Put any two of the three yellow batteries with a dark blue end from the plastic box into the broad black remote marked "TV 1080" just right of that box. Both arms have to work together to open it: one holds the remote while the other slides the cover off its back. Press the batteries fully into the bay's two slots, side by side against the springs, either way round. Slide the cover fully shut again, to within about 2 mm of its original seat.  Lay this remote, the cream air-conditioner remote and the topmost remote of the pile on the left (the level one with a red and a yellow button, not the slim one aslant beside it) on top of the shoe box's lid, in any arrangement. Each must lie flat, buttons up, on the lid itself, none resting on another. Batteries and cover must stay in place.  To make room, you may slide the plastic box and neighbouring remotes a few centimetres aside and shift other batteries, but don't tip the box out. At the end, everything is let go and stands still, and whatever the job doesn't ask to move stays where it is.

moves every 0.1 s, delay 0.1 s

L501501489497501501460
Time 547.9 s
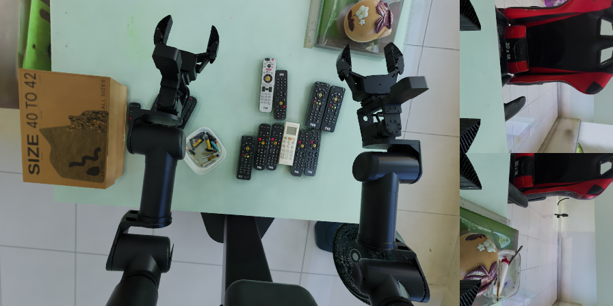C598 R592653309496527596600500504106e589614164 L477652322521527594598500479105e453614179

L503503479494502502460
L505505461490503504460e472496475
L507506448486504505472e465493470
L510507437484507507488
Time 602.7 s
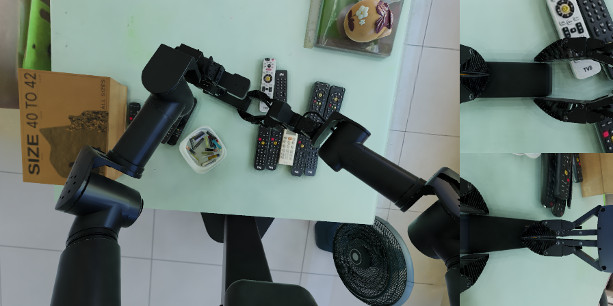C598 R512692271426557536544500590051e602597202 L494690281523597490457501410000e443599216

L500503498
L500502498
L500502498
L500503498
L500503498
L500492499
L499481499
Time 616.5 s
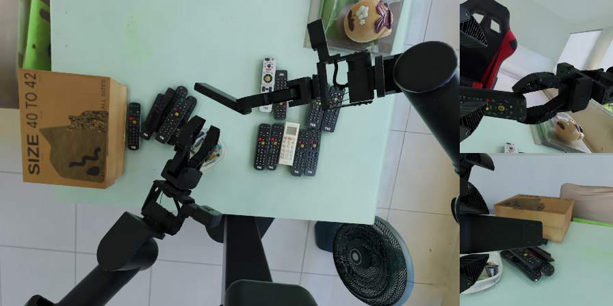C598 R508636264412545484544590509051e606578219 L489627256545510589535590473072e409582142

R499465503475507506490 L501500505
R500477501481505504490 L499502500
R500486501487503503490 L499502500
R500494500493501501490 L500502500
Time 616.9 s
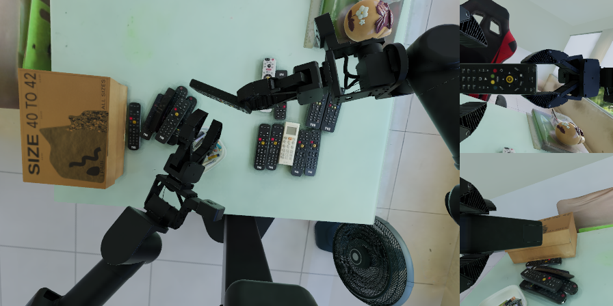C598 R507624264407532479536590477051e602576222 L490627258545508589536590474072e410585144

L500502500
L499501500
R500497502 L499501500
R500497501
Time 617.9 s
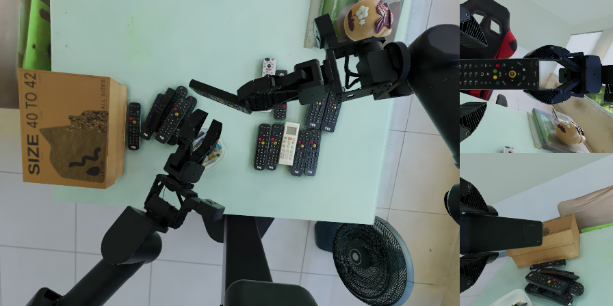C598 R507622264407531478536589473051e601576223 L490627258544509589535590473072e411585144

L506500512
L506500511499500500500
L506501511
L506499511
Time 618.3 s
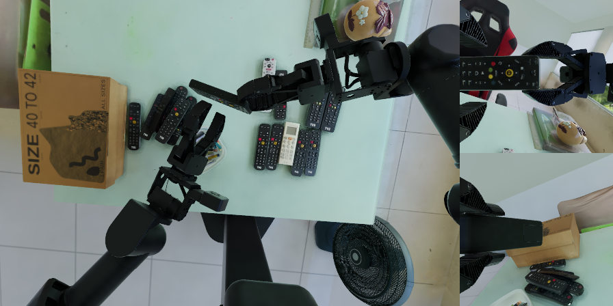C598 R507622264407531478536589473051e601576223 L492628263545510589535589472072e413589146

L505501509
L504501506
L503500506
L504501506
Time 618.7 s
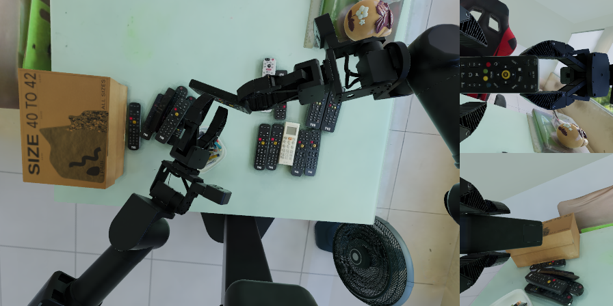C598 R507622264407531478536589473051e601576223 L494628267544510589535589472072e414592148

L504501507
L504501506
L503500503
L502500501
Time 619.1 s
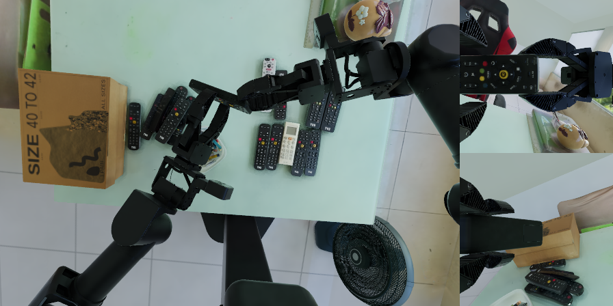C598 R507622264407531478536589473051e601576223 L495628269544510589535589472072e415593150

L501500500500500500460
L501500500500500500460
L501500500500500500460
L501500500500500500460
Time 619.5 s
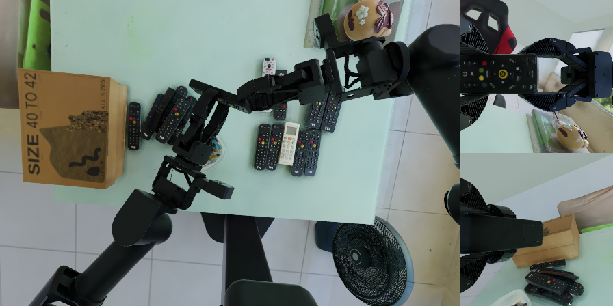C598 R507622265407530479536589473051e601576223 L495628269544510589535589472051e416593150

L501500500500500500460
L501500500500500500460
hold
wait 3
R500500500500500500516
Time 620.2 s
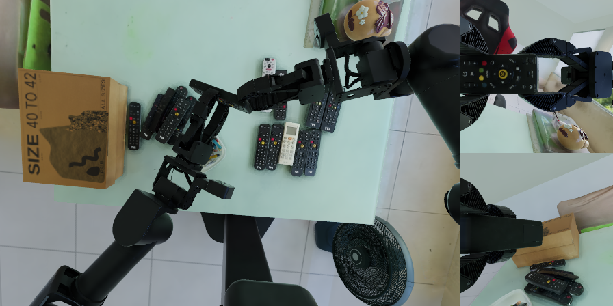C598 R507622265407531479536589473051e601576223 L495628269544510589536589472051e416594150

R500500500500500500516
R500500499500500500514
R500500500500500500506
hold
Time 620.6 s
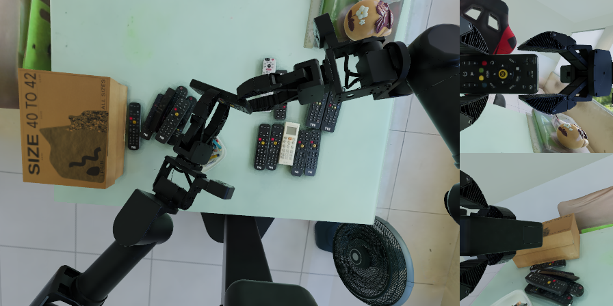C598 R507622264407530478536589473065e601576223 L495628269544510589535589472051e416594150

R502502501
hold
hold
R511496502
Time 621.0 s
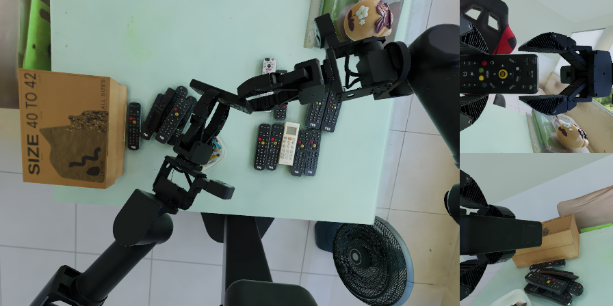C598 R507623265407531479536589473065e601576223 L495628269544510589535589472051e416594150

R522493504
R537490510502501499500 L488502500495500503490
R547490512503502497500 L477504500490500506490
R555497515509503491500 L459505499483501510490
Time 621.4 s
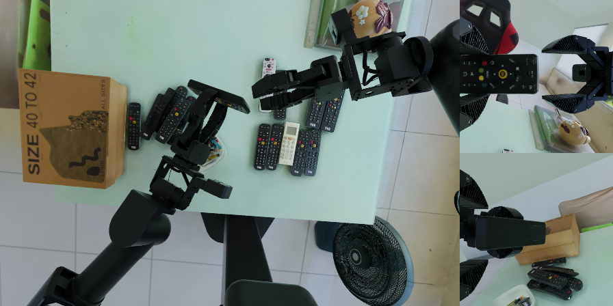C598 R517620266408531478537589474065e605573223 L493629269544516588533589468051e413591150

R558504515515504486500 L447507498477501513490
R557507514519505482500e556478471 L439505500476501515490
R556508512521505480500e554479466 L439505499476502515490
R556511509522504479500 L437505500476502516490
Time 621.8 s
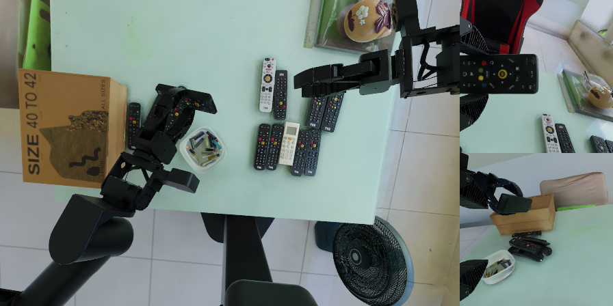C598 R540623272416554493555583490065e622566215 L472634268540552576518577438051e401577152

R555511509522504479500 L436505501476501516490
R555512509521504479500 L437505502476501515490
R555512509521504479500 L435507502475501515490
R555513509521504479500 L434506504475501516490e485470542
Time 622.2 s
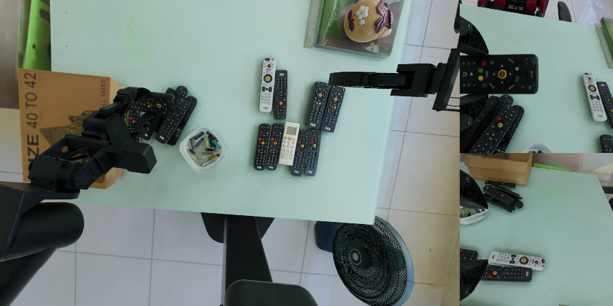C598 R564629278437576519578562509065e638560200 L447638266528583548502550413051e394565160

R554513507521504480500 L434505505476500516490e487466548
R554513507521505480500 L432508504477500515490
R554514506520505479500 L430511503478501514490
R552515505519504480500 L431514504483501511490
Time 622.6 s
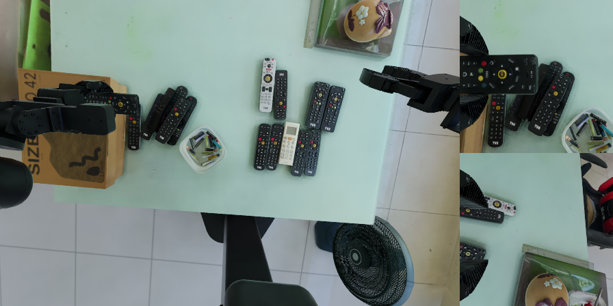C598 R588634284464580549593531518065e646556185 L421641266510598515493516402051e389553178

R549516503518504481500 L434516504487500508490
R538514500513503485500 L437520502492499505490
R525512498508502490500 L439522503497499503490
R512506499504501495500 L452522499
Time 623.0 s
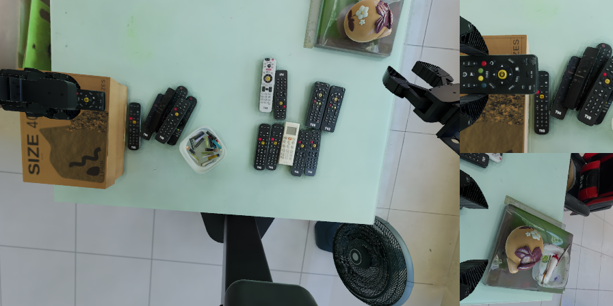C598 R606638287486572568598503517065e649555175 L397647269502600502491502400051e390543192

R504504497 L463519499
L480517498
L487518496
L495518495
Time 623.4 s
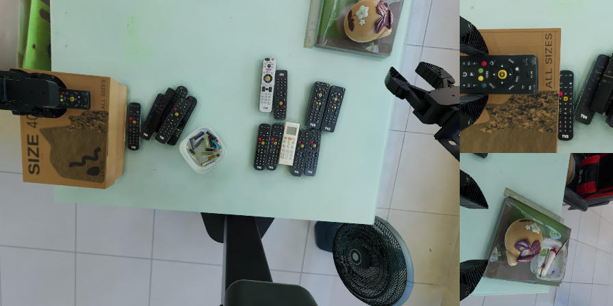C598 R608639287489571570599500516065e649555174 L385654269501600502492502400051e393541199

L497517496
L498511496
L498504497
L499501499499500500514
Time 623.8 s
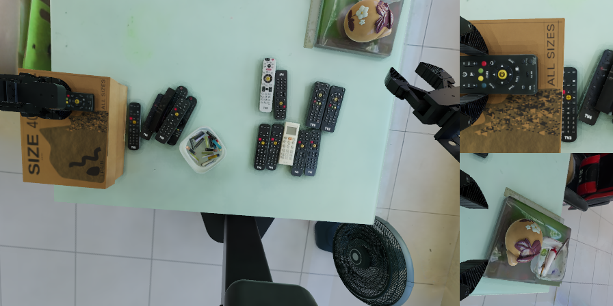C598 R608639286489571570599500516065e649555174 L384659268501600501492501400051e394541203

L499500500500500500514
L499500500500500501512
L499501499500500501506
hold
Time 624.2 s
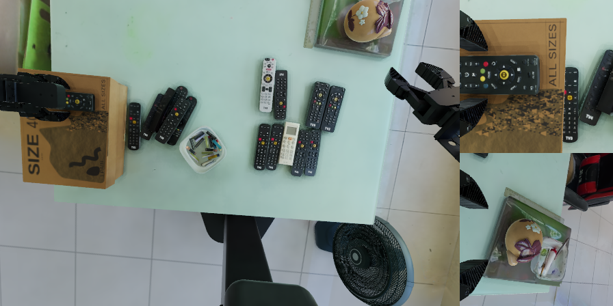C598 R608639286489571570599500517065e649555174 L384659269500600501492501400063e394541203

hold
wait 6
L500489500
L501478500
L515475501501508499488
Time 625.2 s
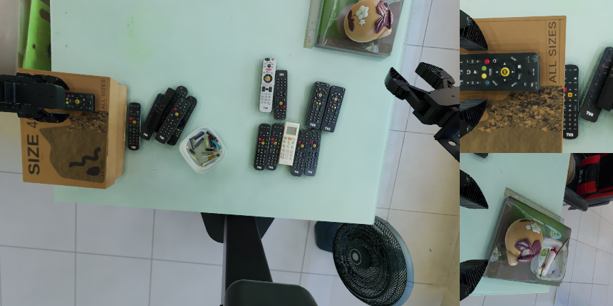C598 R608639286489571570599500517065e649555174 L383657267499600499492499400064e393541201

L529478500501517499488
L542488497500525499491
L547495497501529499500
L549499494500531499500
